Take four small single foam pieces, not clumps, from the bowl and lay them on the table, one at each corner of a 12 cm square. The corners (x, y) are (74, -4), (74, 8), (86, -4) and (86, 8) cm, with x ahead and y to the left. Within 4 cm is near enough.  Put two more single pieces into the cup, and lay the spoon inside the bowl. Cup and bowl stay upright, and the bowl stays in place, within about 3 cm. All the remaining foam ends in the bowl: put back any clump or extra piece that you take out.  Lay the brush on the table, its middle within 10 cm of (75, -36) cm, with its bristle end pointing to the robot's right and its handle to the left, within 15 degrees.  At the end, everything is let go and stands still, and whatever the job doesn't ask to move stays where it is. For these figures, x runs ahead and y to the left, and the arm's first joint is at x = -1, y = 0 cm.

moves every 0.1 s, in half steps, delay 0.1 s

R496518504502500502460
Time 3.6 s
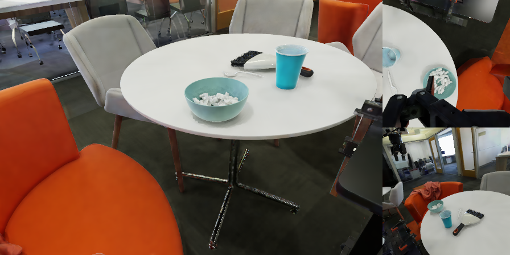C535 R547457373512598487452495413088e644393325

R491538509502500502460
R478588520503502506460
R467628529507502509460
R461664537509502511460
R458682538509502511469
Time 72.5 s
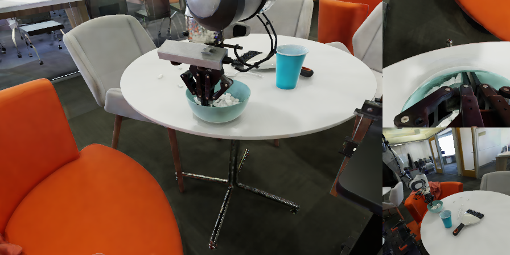C535 R505575385495600497414498550007e572424345

R516372540481512506493
R566402568488508505493
R613432587494504503493
R646454600
R659464605
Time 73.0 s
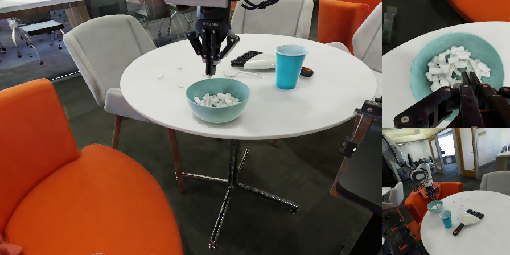C535 R512558396492599490416499554007e583413350

R659462607
R655458606
R651460606
R647462606
R635476601506484501493
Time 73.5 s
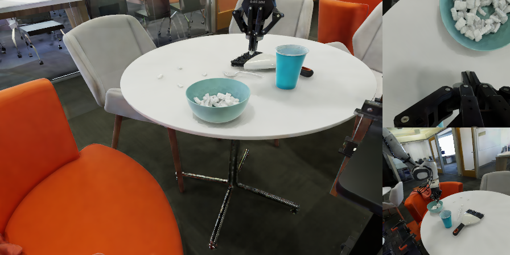C535 R542552417491599489417499555007e596406356

R626486596510470501493
R612498589514458501493
R602508588516454503493
R579510576516462501493
R559510562516470501493
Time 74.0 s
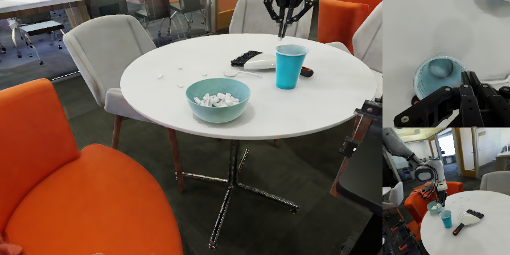C535 R566550435490599491407494536007e605404362

R530508541512482501493
R510508527510490499493
R500506520508494499493
R498506518508496499493
R500506520508498499493
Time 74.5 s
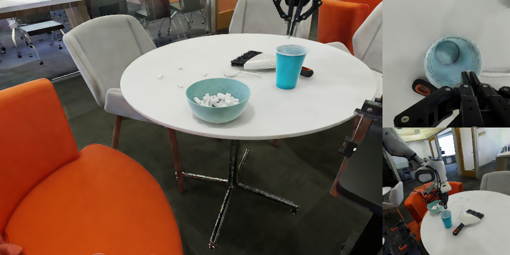C535 R570550437490599492404493528007e606404364

R504506520508500499493
R504506518506500499493
R505508512
R505506509
R504506504
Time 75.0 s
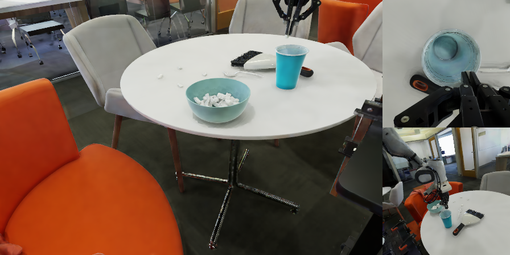C535 R570550439490599495404492528007e606404364

R500504504
hold
hold
R498498504
R498498504
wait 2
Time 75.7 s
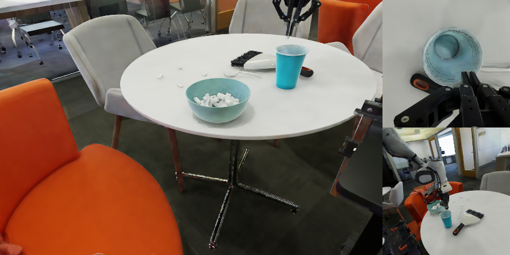C535 R570551440491599496404492527006e606405365

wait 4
R503510494498502498493
R503518492498502496493
R503534486499504492493
R504548482499506490493
R502558478501506488493
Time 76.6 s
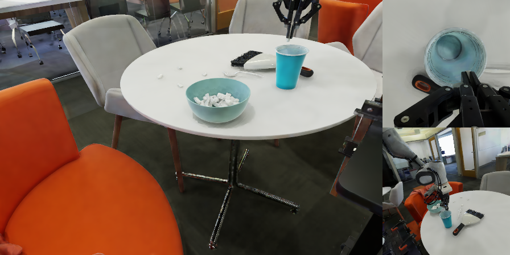C535 R571554439493600495404495528006e604406366

R500566478503506486493
R502564482505504486493
R501562484505500486493
R503552490507498489493
R503544494507498491493
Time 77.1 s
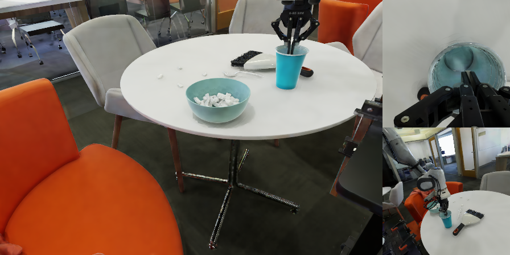C535 R572565435500600495404502529006e597411368

R500532498507498493493
R500524500507498495493
R498514502506498497493
R498508502
R496504502
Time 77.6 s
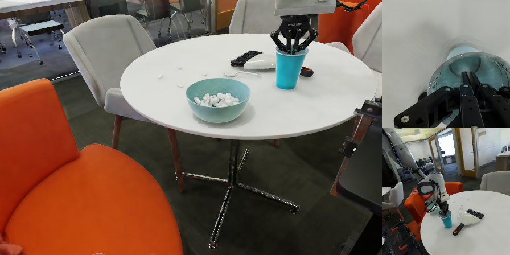C535 R573571434505600497404505527006e593415369

R496500502
R496498502502502500514
R496498502502502500505
hold
R498498500502502500495
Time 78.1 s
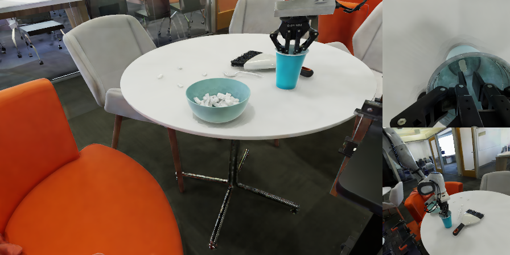C535 R573571434505600498404505527011e592415369

hold
hold
hold
hold
R504500498
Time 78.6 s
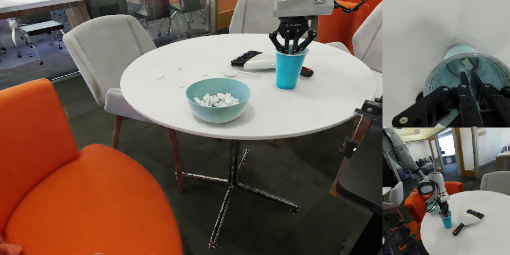C535 R572571434504600498404505527011e593414369

R504500498
R504500498
R502482502500502502500
R497466506497504506500
R491420511493508513500
R482378516490514523500
R458372500488510525506
R437380484488506523506
R398422451490496517506
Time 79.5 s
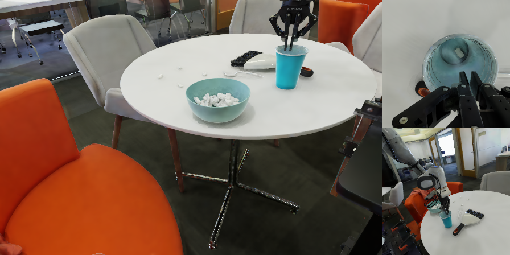C535 R569557438496600497405497532017e598409365

R366462424493488509500
R342494403495482506500
R333508396498478502500
R332514406500478500500
R335518419504478500500
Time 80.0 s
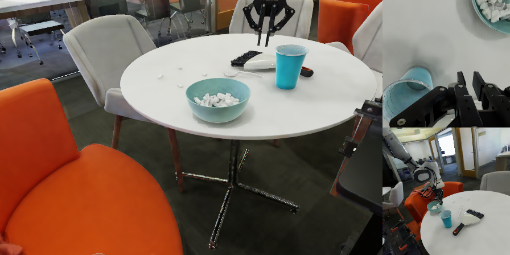C535 R542553421492600495403493522017e597407358

R336520429504478498500
R338522431506478499500
R347524438504480498500
R359528443504480498500
R397544463504484496500
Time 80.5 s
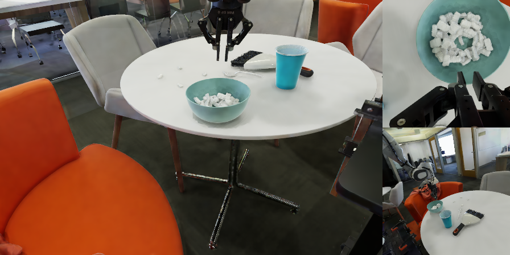C535 R513556405492600498401492508017e585412353

R432560478506488497500
R464562495507492495500
R482558504506494497500
R487536507
R487518507
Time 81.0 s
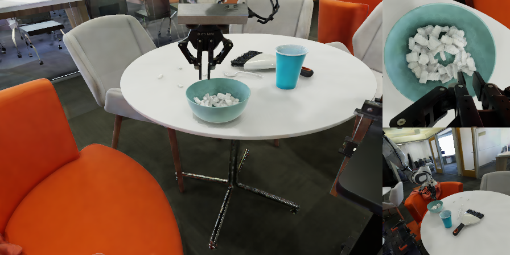C535 R506566401495600501400495502017e577419351

R487504507
R486496505
R488496503
R490498503
R492500501
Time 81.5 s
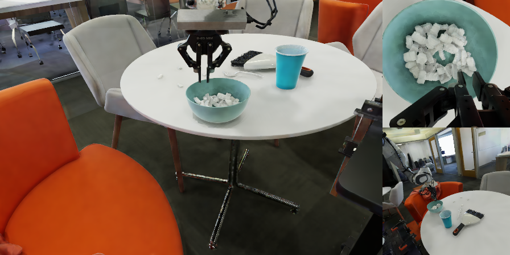C535 R505566402494600502400494501017e576421351

R496502502
hold
hold
hold
hold
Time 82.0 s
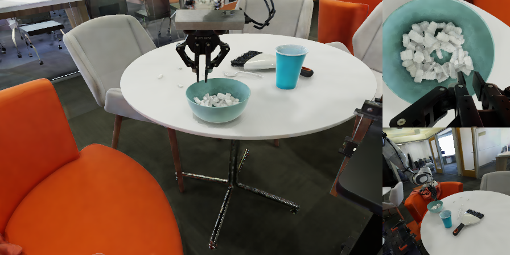C535 R504566402494600502400494501017e576421352

R502498498
R500498498
R500498498
hold
hold
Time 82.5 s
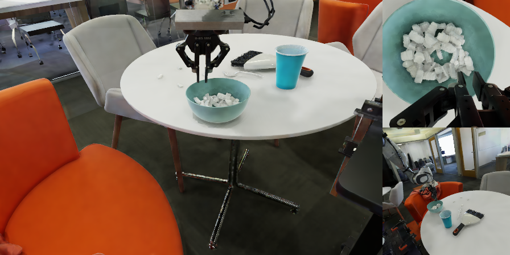C535 R504567402495600501400495501017e575422352

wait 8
R502510498
R504520498502500500500
R506536499504500498500
R508548499508500499500
R506554501510500501500
R502556502512500503500
R502550502512498503500
R502544502510498503500
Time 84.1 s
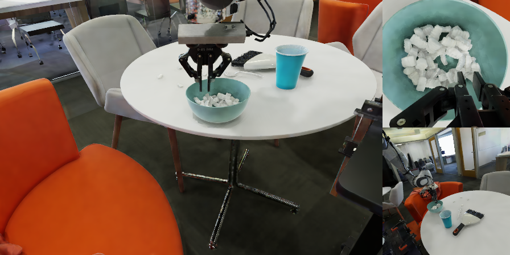C535 R506574401496600504400496501017e572425352

R500536502510498503500
R498530504510498503500
R498524504510498503500
R497520506508498503500
R497514506508498503500
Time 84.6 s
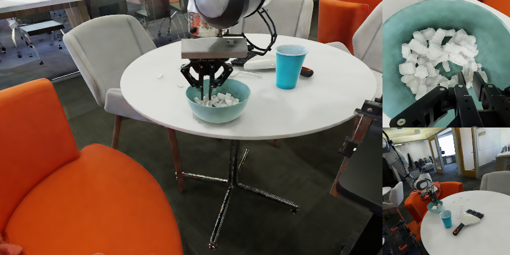C535 R507579401496600506400496500017e570428352

R497510508508498503500
R495506508506498503500
R497506508506500503500
R497506508506500503500
R497506508506500503500
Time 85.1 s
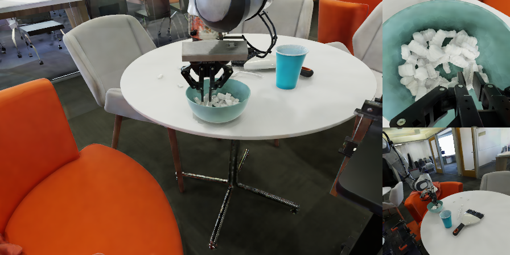C535 R506580401496600507400496499017e569429351

R497506508
R499504506
R502502504
hold
hold
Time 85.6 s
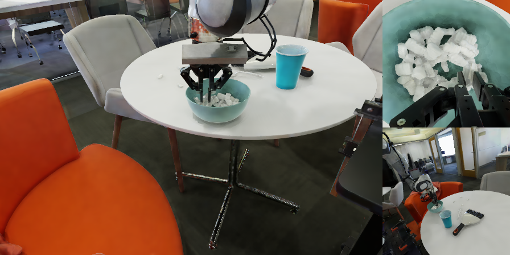C535 R506581402495599509400495499017e569430351

hold
hold
hold
R500498498500500500483
R500498498500500500483
R500498498500500500487
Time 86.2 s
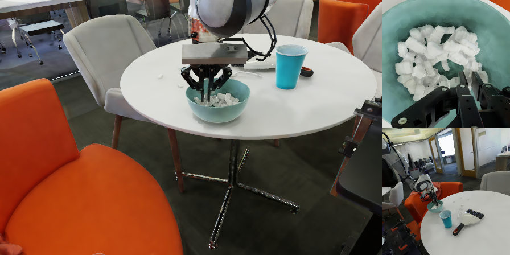C535 R506581402495599509400495499004e569430351

hold
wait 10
R500480500496502502496
R498460502494502501496
R494418501488506501496
R494382501480508500496
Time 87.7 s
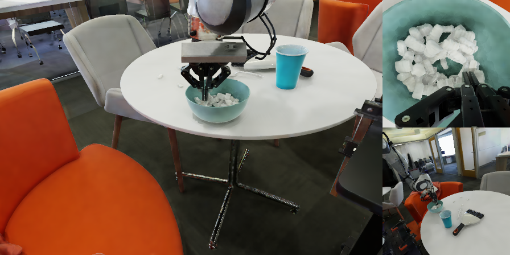C535 R505579402494599509400494499004e570428351

R525372514480510500496
R554376529480508500496
R608402550486504501496
R647426564488500499496
R672442570492496499496
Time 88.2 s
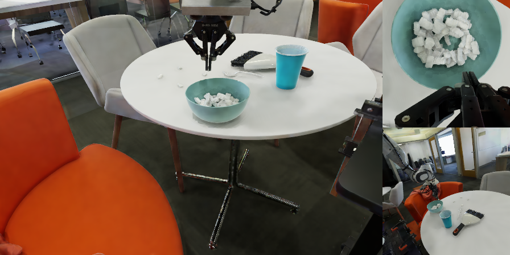C535 R512560410494600503400494506004e581416353

R679446568492494499496
R669448564494494501496
R655450560496494502496
R624462547496482502496
R599472537498468500496
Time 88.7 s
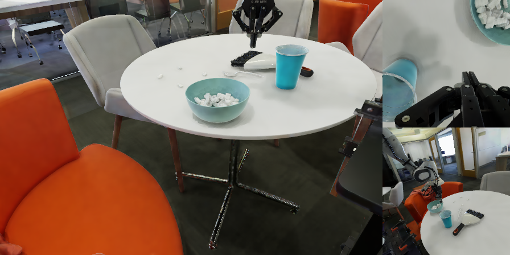C535 R546551427495600501400495507004e597406358

R593482539498436498496
R596490545501408494496
R598496549501398494496
R592500549501400494496
R567498534500420496496
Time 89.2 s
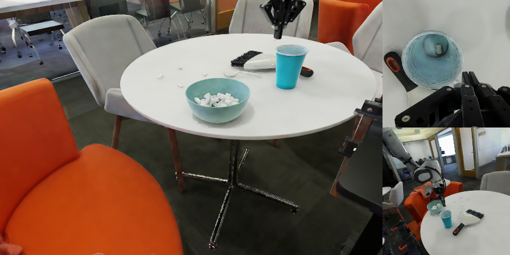C535 R564551436498600500408498461004e605404362

R546496524500438496496
R521494510500460498496
R506492503500476500496
R498492500498484500496
R498490502500488500496
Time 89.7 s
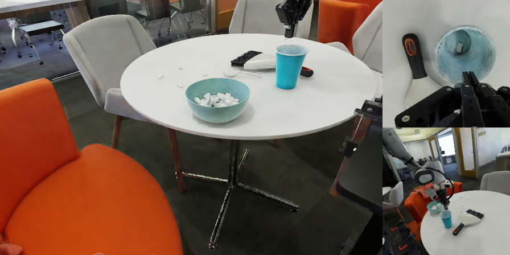C535 R570552439499600500419499442004e607404365

R500490504500490500496
R502490504500492500496
R502490504500494500496
R502492504
R502496500
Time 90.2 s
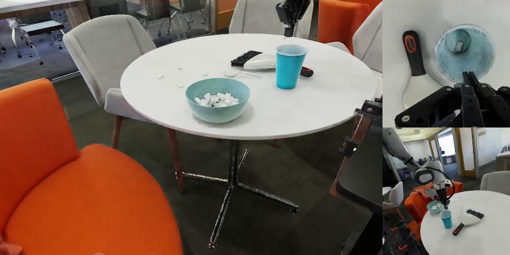C535 R570551439499600501421500439004e608404365

hold
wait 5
R500510498
R502520496498502498496
R505538492498502496496
R505556490501504494496
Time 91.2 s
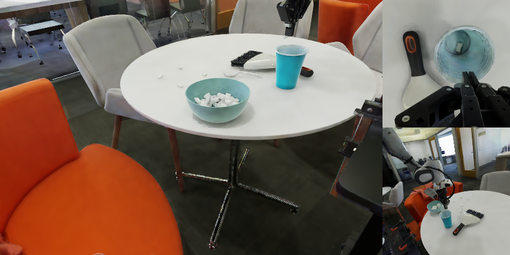C535 R570551438500600499422499438004e608404365

R505570490501504492496
R505580492503506492496
R502580496507506493496
R500578498509504493496
R498568500509504493496
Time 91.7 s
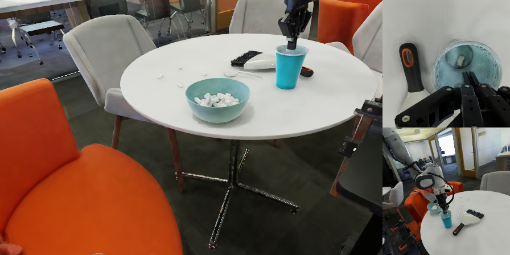C535 R573562435504600498422502438004e603408369

R498558502509502495496
R497546506508502497496
R497538508508502497496
R497530510508502497496
R495524510506502499496
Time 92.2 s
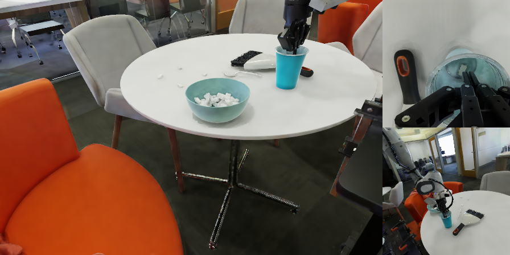C535 R573569433507600499423505437004e599412371

R493518511506504499496
R495514514506504499496
R493512513506504499514
R493512513506504499505
R493512513506504499500
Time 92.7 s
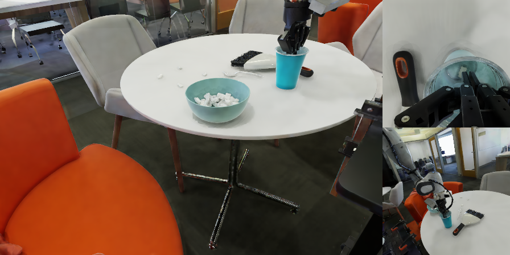C535 R573570433507600500423505437014e598413372

R495512514506504499494
R499510510
R501506508
R504504504
R504500502
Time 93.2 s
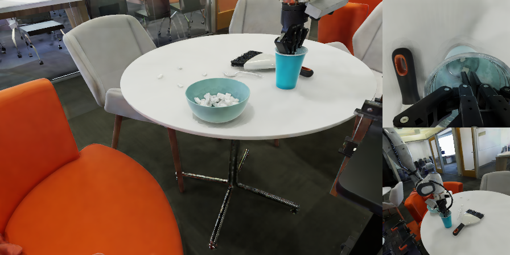C535 R572572435508600502422508438008e596414372

hold
hold
R498496498
R498496498
R498496498
R500496498
R500496498
R500496498
R500496498
R500496498
R500496498
R500496498
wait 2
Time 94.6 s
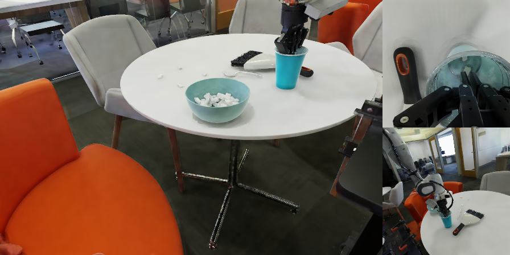C535 R572571435508600503422508439008e596414372

R502500496
R502500496
R502500496
R502500496
R502500496
R502500496
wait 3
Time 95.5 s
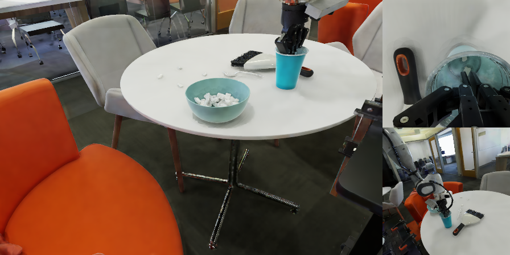C535 R572571435508600502421508439008e597413371

R498480502498500504500
R495460506497502506500
R489418515495506510500
R484382521495508514500
R465390535495494514527
R448412545495482512527
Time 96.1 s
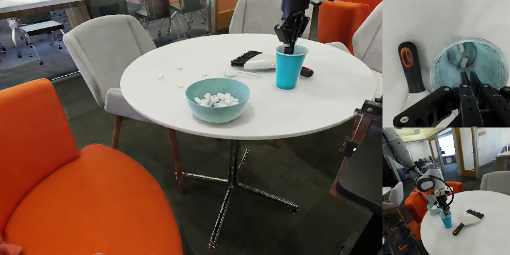C535 R570559438503600501420503441012e601410370

R411468570495452508524
R377518591496430504514
R354556609496416502500
R342582624496410500500
R365606610496422500500
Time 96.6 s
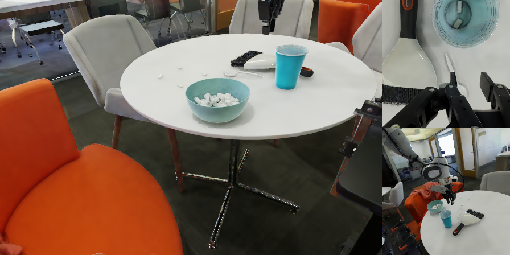C535 R551552450499600499449499414036e602412373

R391620593496436500500
R434634558496460498500
R465640529498476498500
R481622512498488498500
R483600507500492500500
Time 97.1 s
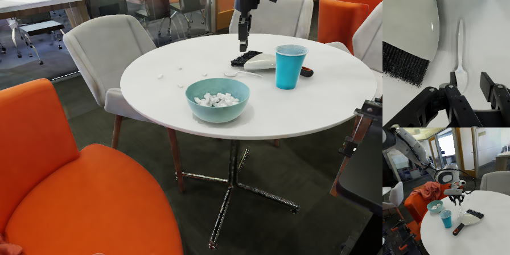C535 R541570459502600497473498404036e593428385

R481566510502494502500
R481542512502496502500
R481528514502496504500
R481522512
R483524511
